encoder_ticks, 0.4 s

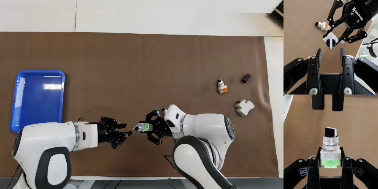R joints 46 -8 -14 -136 59 137 -104, 408 -18 179, -5 71 -70, 100 7 0, 38. L joints -25 -19 -7 -140 -60 131 50, 400 50 238, 3 -72 -69, -67 -53 52, 40. Camera 454 2 875, 14 -2 -99, 0 -100 2
2573,1956,1887,498,2723,3603,862,38,1759,1830,1968,461,1364,3544,2616,40

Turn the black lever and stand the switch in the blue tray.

2573,1959,1887,502,2715,3600,874,0,1748,1843,1960,459,1333,3574,2638,40
